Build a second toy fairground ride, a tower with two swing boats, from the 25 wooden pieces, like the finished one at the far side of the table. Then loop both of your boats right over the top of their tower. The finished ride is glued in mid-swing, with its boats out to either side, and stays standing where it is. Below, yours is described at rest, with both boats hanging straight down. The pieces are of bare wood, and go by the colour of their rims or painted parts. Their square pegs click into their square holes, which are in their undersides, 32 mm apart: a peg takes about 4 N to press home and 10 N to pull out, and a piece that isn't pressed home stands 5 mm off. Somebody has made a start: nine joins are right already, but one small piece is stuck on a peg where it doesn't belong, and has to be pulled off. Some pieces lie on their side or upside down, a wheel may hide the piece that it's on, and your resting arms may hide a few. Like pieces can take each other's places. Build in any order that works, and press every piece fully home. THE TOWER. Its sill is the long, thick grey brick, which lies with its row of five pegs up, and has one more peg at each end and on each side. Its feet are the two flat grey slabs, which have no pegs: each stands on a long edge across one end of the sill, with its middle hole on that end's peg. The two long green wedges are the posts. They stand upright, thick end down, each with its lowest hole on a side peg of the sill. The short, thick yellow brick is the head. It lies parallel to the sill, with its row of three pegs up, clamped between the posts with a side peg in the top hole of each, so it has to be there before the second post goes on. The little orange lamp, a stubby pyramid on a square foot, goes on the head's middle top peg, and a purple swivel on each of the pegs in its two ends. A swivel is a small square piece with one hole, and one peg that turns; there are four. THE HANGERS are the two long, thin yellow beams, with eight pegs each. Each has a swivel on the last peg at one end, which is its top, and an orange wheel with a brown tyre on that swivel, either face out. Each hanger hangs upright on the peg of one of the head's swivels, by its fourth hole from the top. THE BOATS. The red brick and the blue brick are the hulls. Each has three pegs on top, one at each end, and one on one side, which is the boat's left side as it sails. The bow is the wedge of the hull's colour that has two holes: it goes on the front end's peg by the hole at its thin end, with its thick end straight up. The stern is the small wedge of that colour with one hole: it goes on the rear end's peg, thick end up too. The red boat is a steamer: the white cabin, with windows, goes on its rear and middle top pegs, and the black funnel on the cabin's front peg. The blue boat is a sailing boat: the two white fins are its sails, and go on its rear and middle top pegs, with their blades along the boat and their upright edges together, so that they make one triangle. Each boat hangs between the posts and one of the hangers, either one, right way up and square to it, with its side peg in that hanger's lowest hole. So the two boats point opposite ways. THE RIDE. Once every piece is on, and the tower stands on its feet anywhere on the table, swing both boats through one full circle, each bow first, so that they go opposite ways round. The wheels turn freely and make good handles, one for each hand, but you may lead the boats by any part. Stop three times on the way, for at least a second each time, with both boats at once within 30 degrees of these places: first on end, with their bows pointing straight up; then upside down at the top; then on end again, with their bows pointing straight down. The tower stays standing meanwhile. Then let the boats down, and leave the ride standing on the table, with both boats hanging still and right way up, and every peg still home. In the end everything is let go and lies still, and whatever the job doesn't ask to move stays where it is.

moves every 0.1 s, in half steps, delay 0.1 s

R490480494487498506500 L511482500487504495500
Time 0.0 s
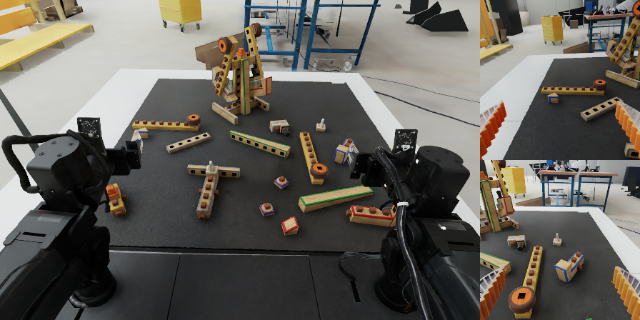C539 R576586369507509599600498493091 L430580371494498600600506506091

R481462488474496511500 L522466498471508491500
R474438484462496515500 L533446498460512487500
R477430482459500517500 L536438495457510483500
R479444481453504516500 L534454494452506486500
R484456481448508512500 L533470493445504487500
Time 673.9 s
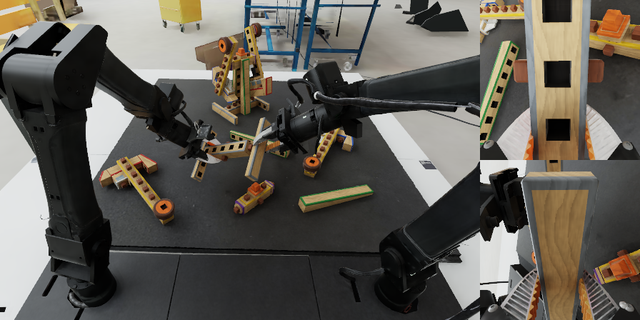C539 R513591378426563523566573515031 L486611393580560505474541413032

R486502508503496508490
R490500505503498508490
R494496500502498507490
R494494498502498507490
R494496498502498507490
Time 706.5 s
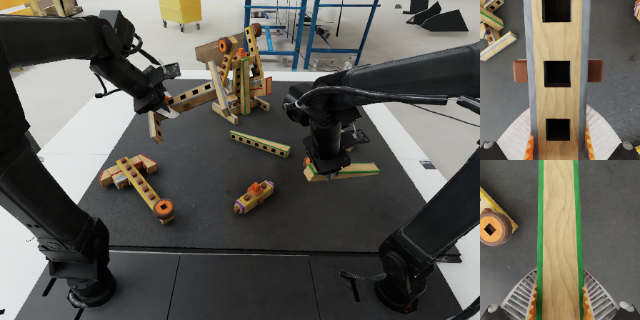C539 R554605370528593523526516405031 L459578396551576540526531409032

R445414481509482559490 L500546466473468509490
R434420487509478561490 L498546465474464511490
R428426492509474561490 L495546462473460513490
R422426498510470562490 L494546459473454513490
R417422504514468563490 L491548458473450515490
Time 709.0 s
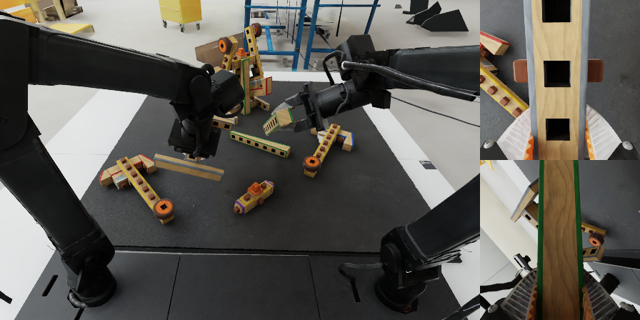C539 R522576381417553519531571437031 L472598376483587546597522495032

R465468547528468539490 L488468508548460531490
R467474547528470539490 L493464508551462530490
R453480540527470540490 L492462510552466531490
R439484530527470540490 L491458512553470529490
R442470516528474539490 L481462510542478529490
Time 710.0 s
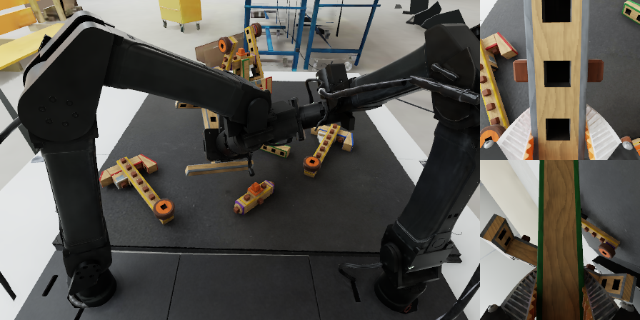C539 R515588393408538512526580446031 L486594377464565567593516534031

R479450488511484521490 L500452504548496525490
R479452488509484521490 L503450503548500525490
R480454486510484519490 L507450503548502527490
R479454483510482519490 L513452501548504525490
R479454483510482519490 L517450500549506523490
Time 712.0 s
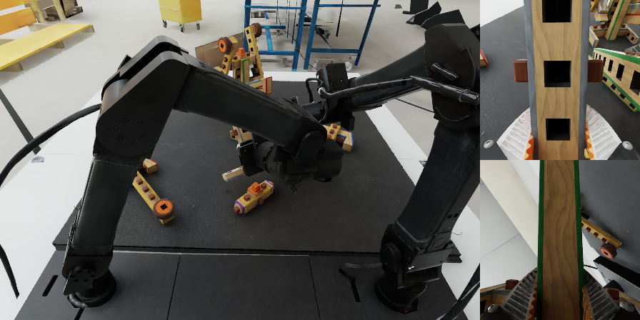C539 R515587393408537512525581447031 L504590375465538586590488542032

R480454484508484518490 L488468504518510537490
R480454484508484518490 L488468504518510537490
R480454484510484519490 L488468504515512538490
R480454484510484519490 L488468504515512538490
R480454484510484519490 L488468504515512538490
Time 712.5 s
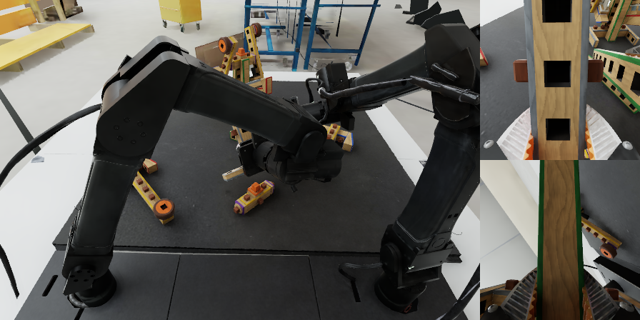C539 R515587393408537512525581447031 L504590375465537586590487542032

R480454484510484519490 L488468504516512536490
R480454484510484519490 L488468504516512536490
R480458484508484518490 L488468504516510536490
R484464485505486515490 L488468504516510536490
R491472490505490510490 L488468504516510536490
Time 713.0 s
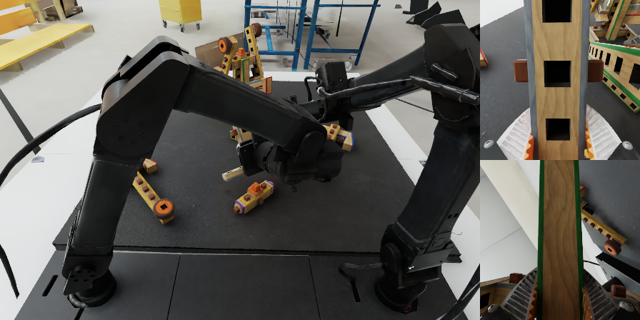C539 R513585393406533510524583449031 L504590375465537586590488542032

R495476492503492508490 L488468504516510536490
R496478494503494508490 L488468504516510536490
R496478494503494508490 L488468504516510536490
R496478494503494508490 L488468504516510536490
R496480494502494507490 L488468504516510536490
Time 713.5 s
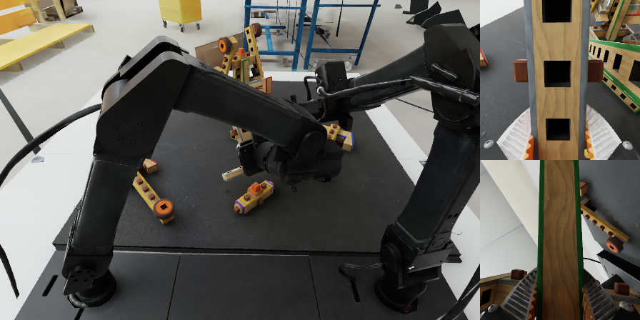C539 R513584392406532509523583450031 L504590375465537586590488542032

R496480494502494507490 L489468502517510534490
R496482494502494505490 L490470503514510529490
R497482497502496505490 L492470505513508522490
R497484497503496503490 L492474505512506520490
R497484497503496503490 L490474505510506519490
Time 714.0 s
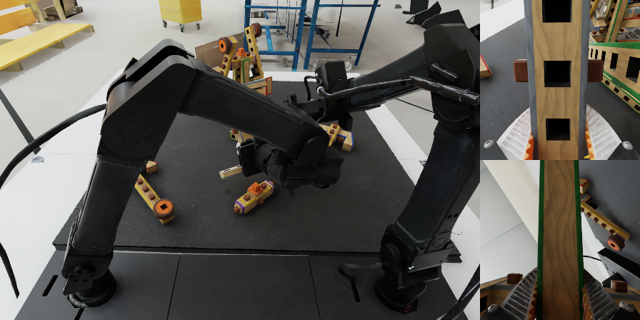C539 R512584392405530508523584450031 L504589375464532588592494540032

R497484497503496503490 L490476505510506519490
R497484497503496503490 L490476505510506519490
R497484497503496503490 L490476505511506517490
R497484497 L490476505511506517490
R498486499 L490478505509504516490
R498486499 L490478505508504518490
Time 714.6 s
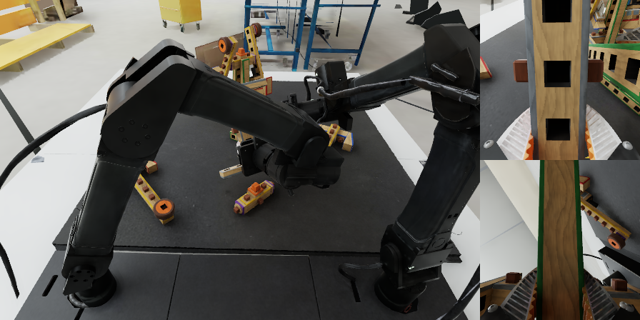C539 R512583391405530507522584450031 L504588375464531588592494540032

R497488501 L490478505508504518490
R499488502 L490478505509506516490
R499488502 L492478505509506516490
R499490502 L492478505509504516490
R500490500 L492478505509504516490
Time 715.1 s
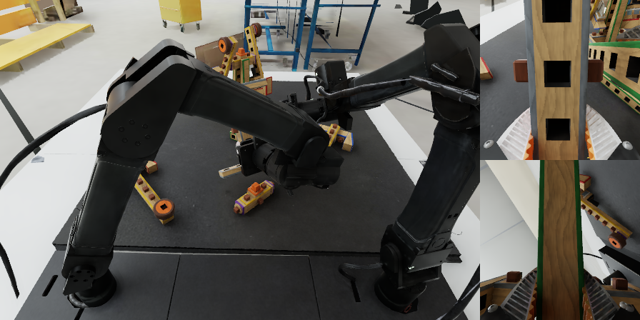C539 R512583391405529506522584450031 L503588375464531588592495539032

R500490500 L492478505509504514490
R500490500 L492478505509504514490
R500490500 L492478505509504516490
R500492500 L492478505509504516490
R500492500 L492478505509504514490
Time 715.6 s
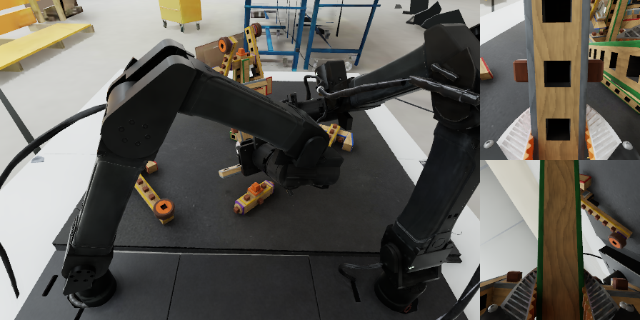C539 R512583391405529506522584450031 L503588375464531588592495539032

R500492500 L492478505509504514490
R500492500 L492478505509504514490
R500492500 L492478505509504514490
R500492500 L492478505509504514490
R500494500 L494480504509504514490
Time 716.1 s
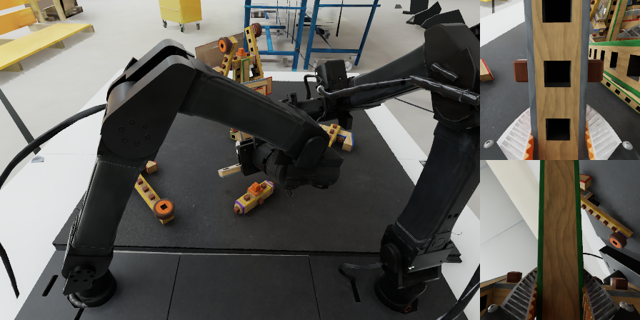C539 R512583392405529506522584451031 L503588375464530588592496539032

R500496500 L494486504506504511490
L497492503503502508490
L497496501
hold
hold
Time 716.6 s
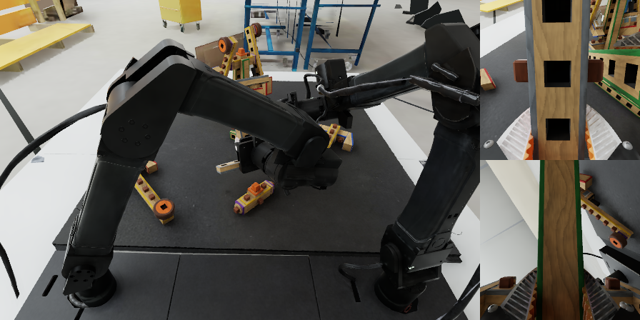C539 R512582392405529506522584451031 L503586376464526589593498538032

hold
hold
hold
hold
hold
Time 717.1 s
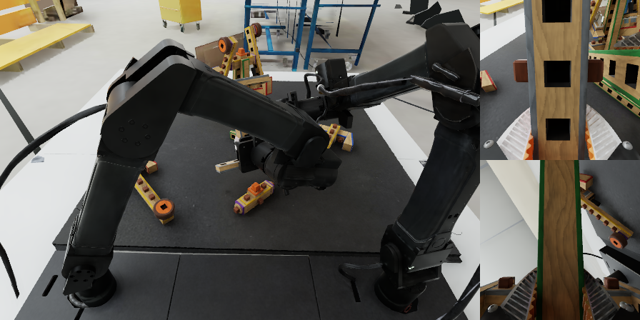C539 R512582392404529506522584451031 L503586376464526590593499538032

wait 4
R494500498
R488500498
R484500496497498501490
R483500500
R484500502
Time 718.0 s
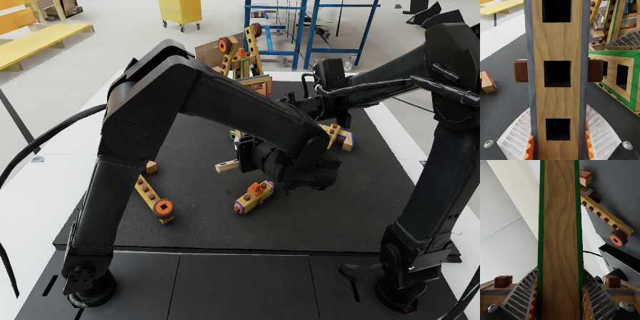C539 R510582390404529504523584451031 L503586376464525590593500538032

R481500505
R486502508
R494504510
R499506513
R500508511
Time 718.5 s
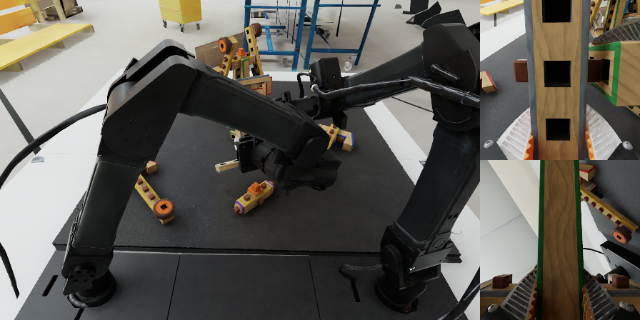C539 R508581389404528503523584451031 L502586376464525590593500538032

R500508511
R500508511
R500508511
R500508511
R500508511
R501510509
R502512507
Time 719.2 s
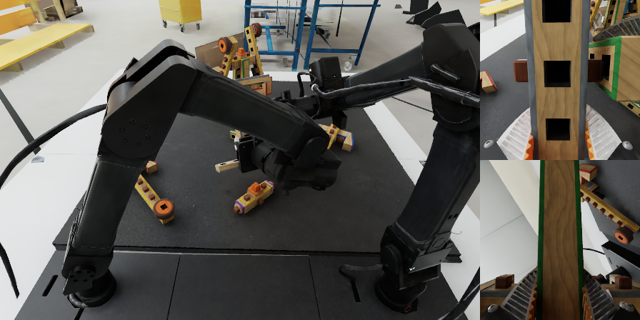C539 R508580390404527503522585452031 L502586376464525590593500538032

R500512504
R500514504
R501514503
R501516503
R501516503
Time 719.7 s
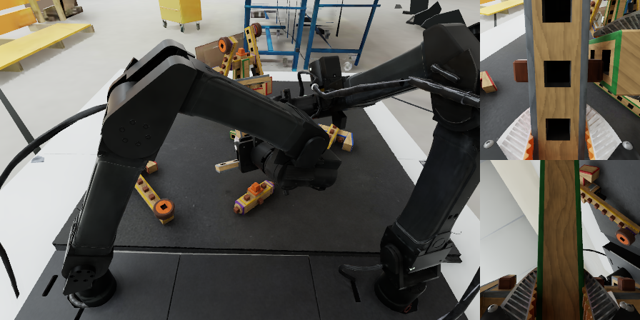C539 R507580391404527504522585452031 L502586376464525590593500538032

R501516503
R501516503
R501516503495502496490
R502516501
R502514501
R500514500
R502514501
R502514501
R502514501
R500514500
R502514501
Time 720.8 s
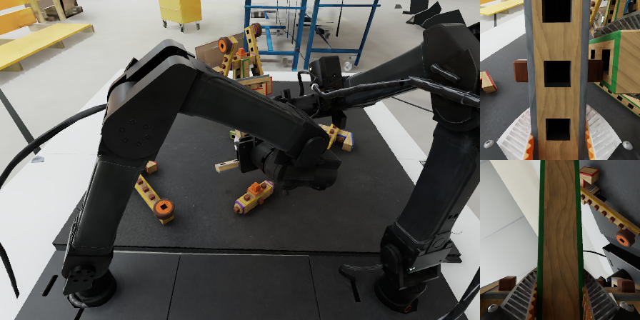C539 R508580391404527505522585452031 L502586376464525590593500538032

R500514500
R501514498
R501514498
R501512498
R501512498
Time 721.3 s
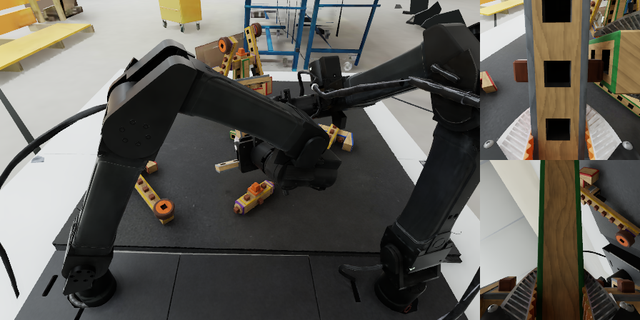C539 R508580391404527505522585452031 L502586376464525590593500538032

R501512498
R501512498
R502514501
R501512498
R501512496
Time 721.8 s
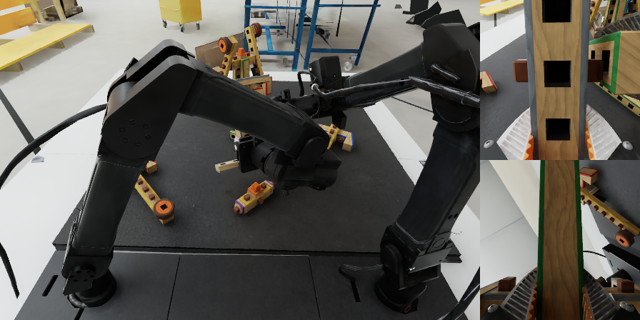C539 R508580391404528505522585452031 L502586376464525590593500538032

R501512496
R501510496
R501510496
R501510496
R501510496
R501510496
R501510498
R501508498
R501508498
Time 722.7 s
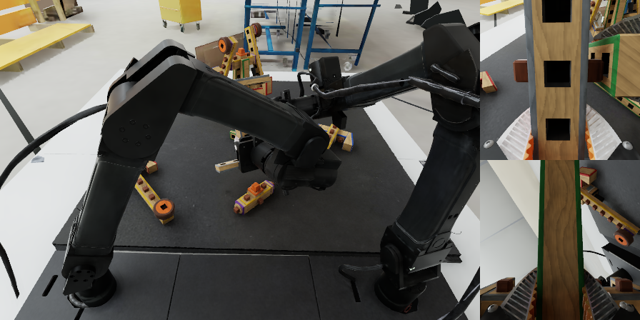C539 R508581391404528505522584451031 L502586376464525590593500538032

R501508498
R501508498
R501508498
R501508498
R501508498
R501508498
R501508498
R500506500
R500504500
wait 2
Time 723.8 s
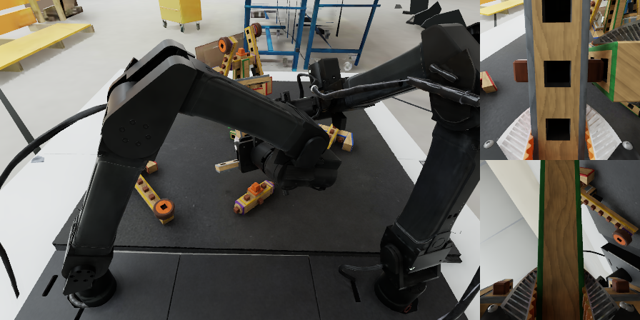C539 R508582390404529504523583450031 L502586376464525590593500538032

hold
R495500496 L502500501
R491498490501498503490 L502500501503502499490
R491498490
R489492489501496503490 L504500501
R485484490502494505490 L508496501
R485484490502494505490 L508494501
R485484490502494505490 L507494503
R485484490502494505490 L507494503
R485484490502494505490 L508494501
R485484490502494505490 L507494503
R485484490502494505490 L508494501
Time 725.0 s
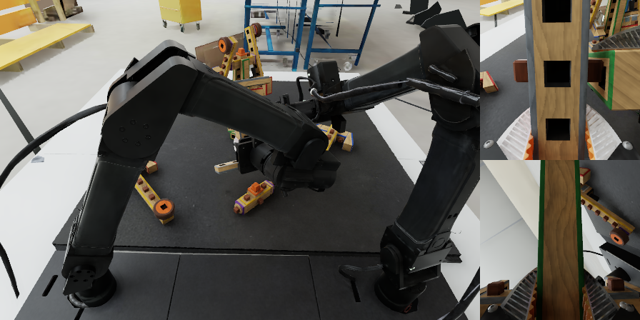C539 R508583389405529504523582448031 L502586376464526590593501538032

R487484491502494505490 L508494501
R487484489502494505490 L508494501
R487484489504492506490 L508494501
R487474495509494505490 L513496501
R487464499514494508490 L515496499504504495490
R489458502515494510490 L517496500504504495490
R488458504515494510490 L517496500504504495490
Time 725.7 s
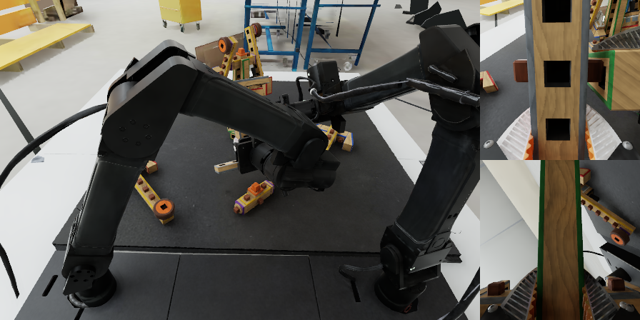C539 R507583390405529504523582448031 L502586376463526589593500538032

R488454504517496511490 L520496499504504495490
R489450506519496512490 L522498500504504495490
R489448506519496512490 L522498498504506495490
R492448505520496510490 L524498499505506493490
R493446508522496510490 L527498497505506493490
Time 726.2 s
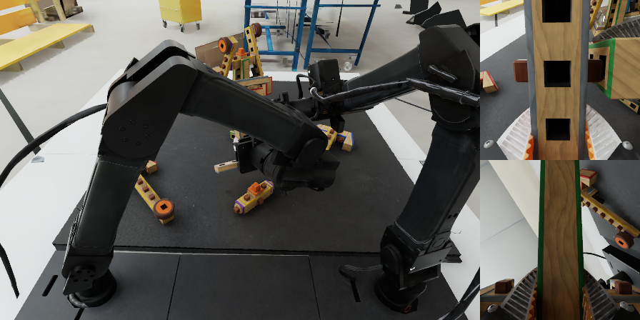C539 R507582391404528506522585451031 L502586376463525589593500538032

R493446508520496510490 L527498497505506493490
R492446505520496510490 L527498497505506493490
R492448505519496512490 L527500497505506493490
R492448505517496511490 L527500497505506493490
R492450503518496509490 L527498497505506493490
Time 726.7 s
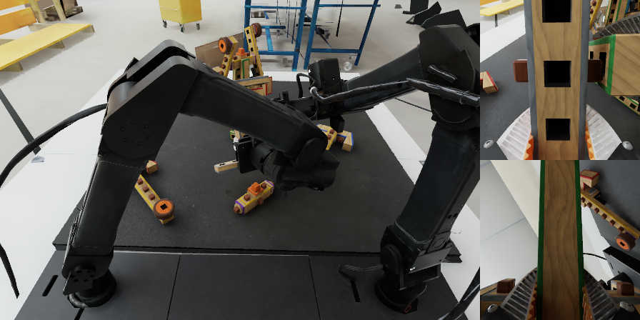C539 R507581391404527507521586453031 L502586376463525590593501538032

R493452502514494508490 L525500497505506493490
R494454500514494508490 L525498497505506493490
R494454500514494508490 L525498497505506493490
R496462500512496507490 L520498497504504495490
R497470501509496505490 L516500498504504495490
R499476502507498505490 L513500499501504496490
R499476502507498505490 L513500499
R501482503505498504490 L509500499501502498490
R501488503 L507500498
R504494501502498501490 L504500500
R504498501500500500490 L500500500500500500490
R504498501
R504498501
R504498501
R504498501
R504498501
R504498501
R504498501
R504498501
R504498501
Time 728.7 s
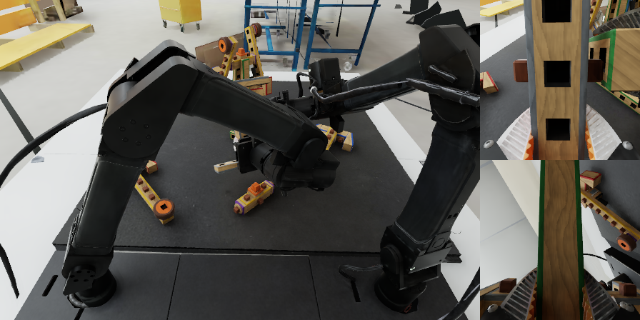C539 R507581392404527507521586453031 L502586376463525590593501538032

R503498503
R503496503
R503496503
R503496503
R503496503
R503496503
R503496503
R501496503
R499494502
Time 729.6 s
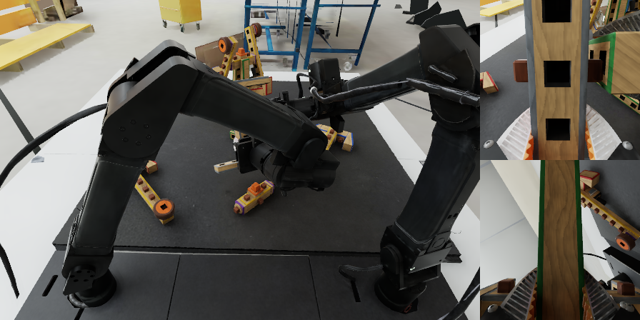C539 R507581391404527507521585453031 L502586376463525590593501538032

R499494502
R499494502
R499494502
R499494502
R499494502
R499494502
R499494502
R500500500499498502490
R501502498497498501490
R501506496496498500490
R502510494493498502490
R501510496493498502490
R501510496494498500490
R501508498
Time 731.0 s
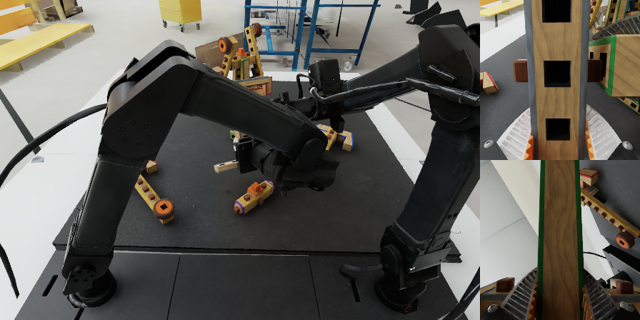C539 R507582391404527505521585452031 L502586376463525589593501538032

R501506498
R502504501
hold
hold
hold
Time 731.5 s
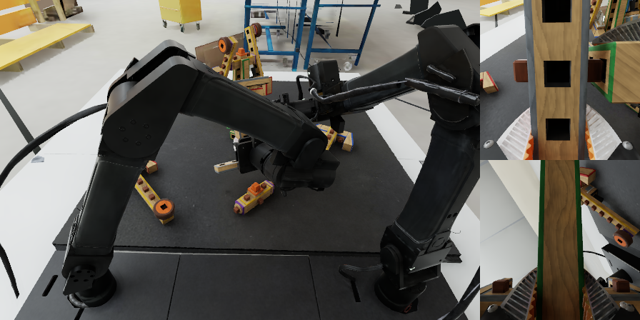C539 R507582390404528505522584450031 L502586376463525589593501538032

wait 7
R495500496 L502498501
R493500491499498502490 L504498500503502499490
R490498488499496502490 L506498500
R487498484499494504490 L508498501
R488498487 L508498501
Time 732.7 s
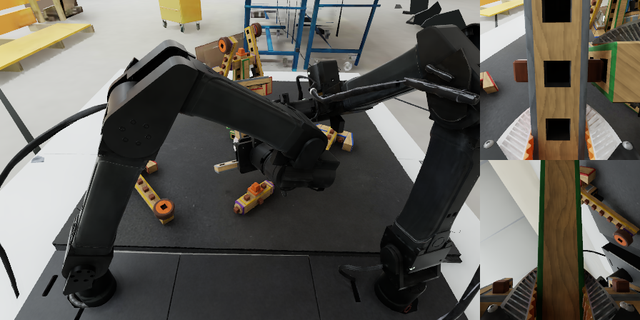C539 R507582391404527504522584450031 L502586376463525590593501538032

R490498488 L508498501
R489500489 L506498500
R489500489 L506498500
R489500489 L506498500
R489500489 L506498500
R489500489 L506498500
R491500490 L506498500
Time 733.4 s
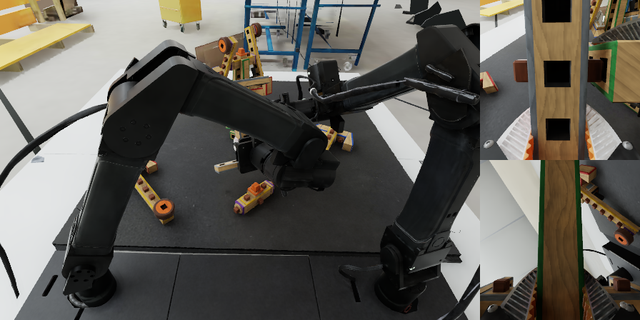C539 R507582390404527504521584450031 L502586376463525590593501538032

R492502488 L506498500
R492504488 L506498500
R492502488 L506498500
R492508486496498499490 L511498500503502497490
R495514485494498498490 L515498499503504497490
R495518485493498497490 L517498500503504497490
R496522483491498496490 L520496499506506496490
R498528484490498494490 L524496499507506494490
R498530482490500494490 L526496499507506494490
R498530482490500494490 L526496499507506494490
R498528484490500494490 L524494499507506494490
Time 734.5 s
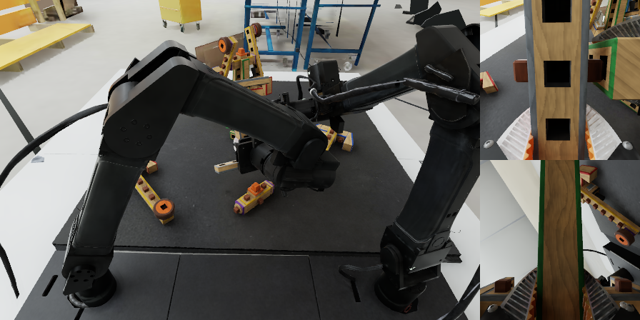C539 R507582391404526504521584450031 L502587376463525590593501538032

R496524483491498495490 L523492500507506494490
R495524485491498495490 L523492500507506492490
R495524485491498495490 L523492500507506492490
R495524485491498495490 L523490500507506494490
R494522483491498495490 L522490500507506494490
R494522483491498495490 L522490500507506494490
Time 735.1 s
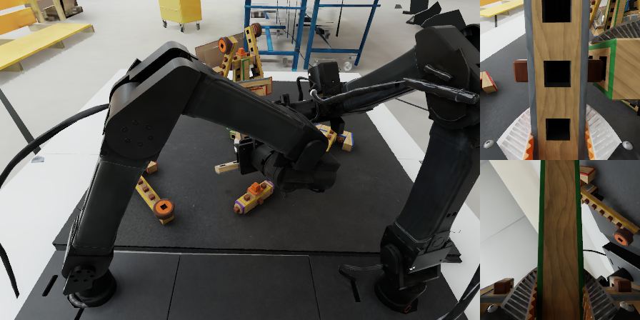C539 R507583391404527504521584449031 L502587376464525590593501537032

R496524483490498494490 L522488500507506492490
R496526483490498494490 L521486502509506493490
R496528481488498493490 L521482502509506493490
R498532482488500493490 L520480503511506494490
R498530482488500493490 L520480503511506494490
R498530482488500493490 L520480503511506494490
R496530481488498493490 L520480503511506494490
R496530481488498493490 L520480503511506494490
R496530481488498493490 L520480503511506494490
R496526481490498494490 L520480503511504494490
R499528485490500494490 L514482503508504495490
R501528485490502494490 L513480505508504495490
R501528485490500494490 L511480504508504495490
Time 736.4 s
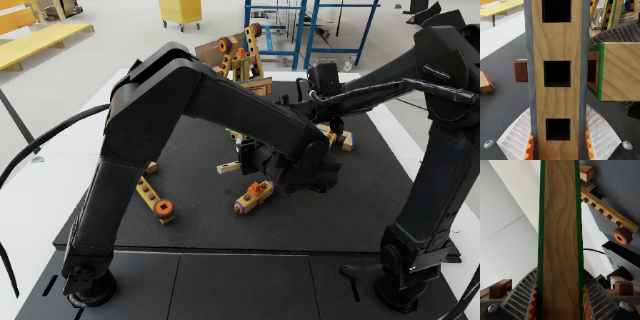C539 R507583390404526503521583449031 L503587376465525590593500537031

R501528485490500494490 L511480504508504495490
R501526485490500494490 L511480504508504495490
R499528485488500493490 L511480504508504495490
R496520481493498495490 L513486505507502494490
R493514478495496496490 L513492505505502493490
R490508475499496497490 L515496506505502491490
R490508475 L515496506505502491490
R489504472501494498490 L515500506504502491490
R486500471502492501490 L513502505501500492490
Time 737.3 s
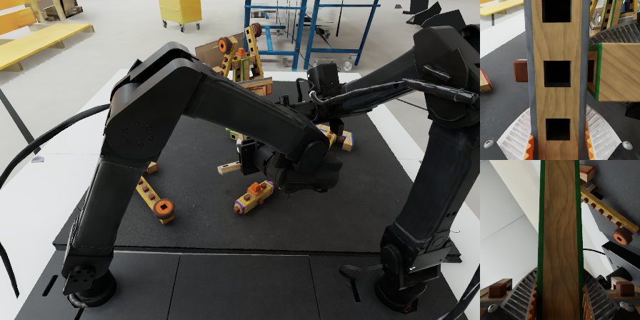C539 R507583390404526503521584450031 L504587376465525590593499537031

R482494468504490501490 L513506505501500492490
R481490465506490502490 L515508506499500491490
R483490466504490501490 L512508507499500491490
R483490466504490501490 L512508507499500491490
R483490466504490501490 L513506505499500491490
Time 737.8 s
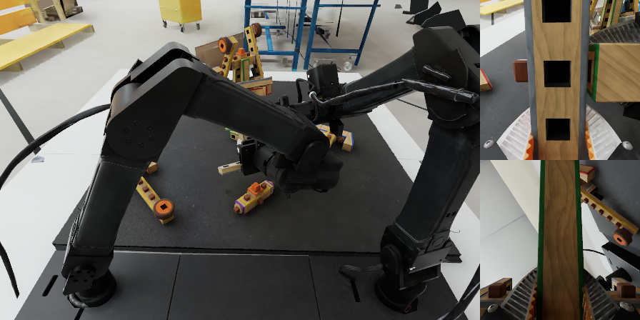C539 R507584390404526503521584450031 L504587376465525590593499537031

R483490466504490501490 L513506505498500493490
R483490466504490501490 L512506507498500493490
R483490466504490501490 L513506505499500491490
R483490466504490501490 L513506505499500491490
R483490466504490501490 L512506507499500491490
R481496471501492503490 L519500505504502491490
R479500477500496504490 L524496505505504491490
R478500479 L524494505507504492490
R479500477500492496490 L528488504510506491490
R481500478499488487490 L533482504512506490490
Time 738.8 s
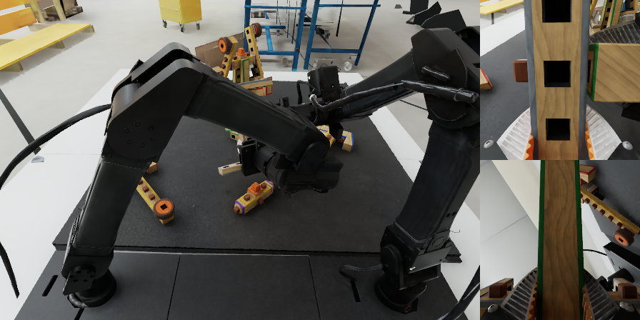C539 R507584390403525504519584449031 L504588376465525590593499537031

R481500476498486482490 L535480503514508491490
R483502478505494481490 L535480503514508491490
R483504476510502480490 L534484500514508492490
R484506479505510487490 L532484500514508492490
R487502478500516494490 L532480500514508492490
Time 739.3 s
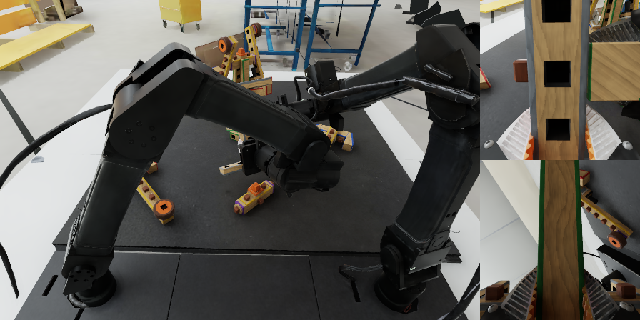C539 R507584390405531505525583451031 L505588376465525590593497537031

R484500479494510504490 L532480500513508494490
R478500479489504513490 L530478501513508494490
R477498481493494506490 L529478503514508492490
R477496481498488499490 L531476503514508492490
R477496481500486496490 L531476503514508491490
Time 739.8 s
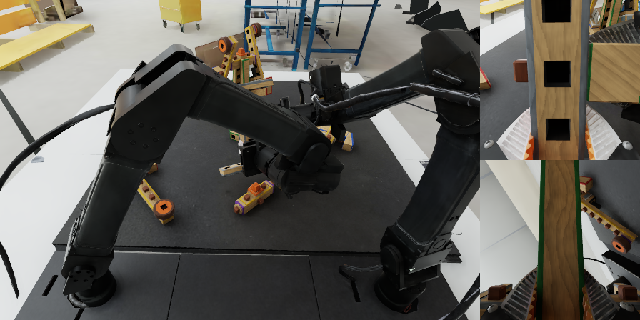C539 R507584390405529510520584449031 L505588376465525590593498537031

R477496481497488497490 L531476503512508490490
R478498479497490497490 L531476503512508490490
R478498479496490499490 L529478503512508490490
R478498479496490499490 L529478503512508490490
R478498479496490499490 L531478503512508490490
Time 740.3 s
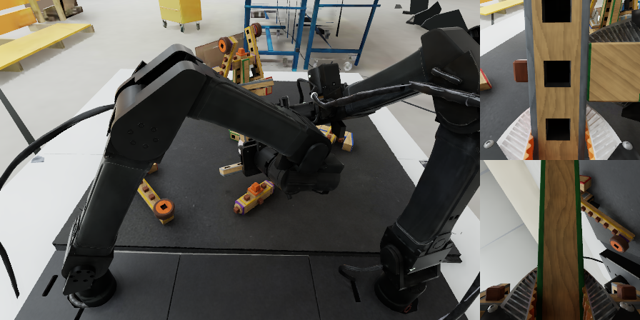C539 R507584390405530509522584450031 L505588376465525590593499537031

R477498481496490499490 L529478503512506490490
R477498481496490499490 L529478503512508490490
R485498488498494499490 L520480503510504491490
R492498493499498497490 L511482504507502492490
R497498497 L505484504505500491490
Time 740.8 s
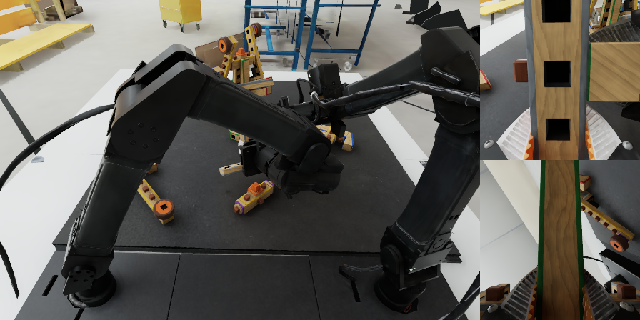C539 R507584390405530508522584450031 L505588376465525590593499537031

R497498497 L507484505505500491490
R500498500501500498490 L500486504505500491490
R504500506501502496490 L494488504503498493490
R509500510501504496490 L490490505500496494490
R512500513503506497490 L483492504500496494490
R514500514503506497490 L483492504500494496490
R514500514503506497490 L483492504500494496490
R511500511503506497490 L484492502500496496490
R509500510503504497490 L484492502500496496490
R509500510503504497490 L484492502500496496490
R511500511503504497490 L483492504500496496490
R511500511503504497490 L483492504500494496490
R509500510503504497490 L485492501500496496490
R509500510503504497490 L487492501500496496490
R509500510503504497490 L487492501500496496490
R511500511503504497490 L487492501500496496490
R511500511503504497490 L487492501500496496490
R509500510503504497490 L487492501500496496490
R509500510503504497490 L487492501500496496490
R509500510501504496490 L487492501
R511500511501504496490 L487492501
R511500511501504496490 L487492501
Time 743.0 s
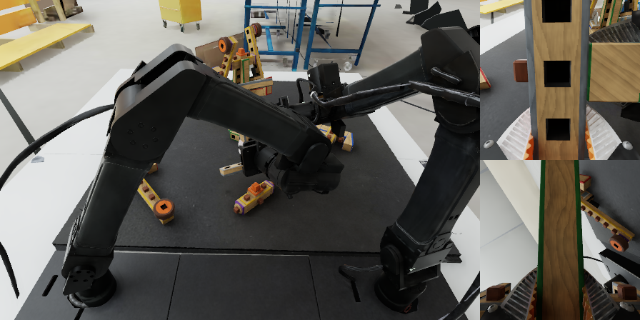C539 R507584390405530508522584451031 L505588376465525590593497537031

R511504511501506496490 L487496499
R511506511500506496490 L489496500
R511506511500506496490 L489498500
R512506509500506496490 L489496500
R512506509500506496490 L489498500
R513506511500506496490 L489496500
R511506511500506496490 L489498500
R512506509500506496490 L489498500
R512506509500506496490 L487496499
R507502505501504498533 L489498500
R500500500500500500533 L489498500
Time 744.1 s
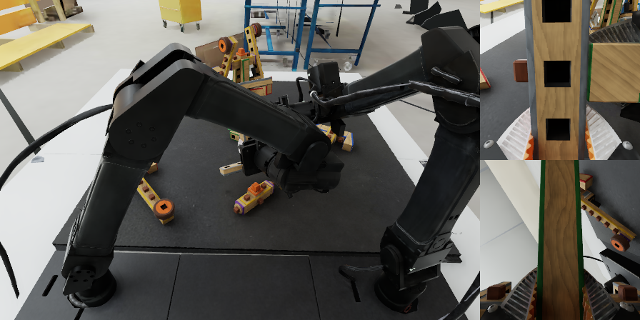C539 R507584390405530508522584451036 L505588376465525590593496537031

R500500500500500500522 L489496500
L493498497496500505490
R526496504 L495500496495502507490
R550490504 L495500496495502507490
R573496506490506494500 L495500496495502507490
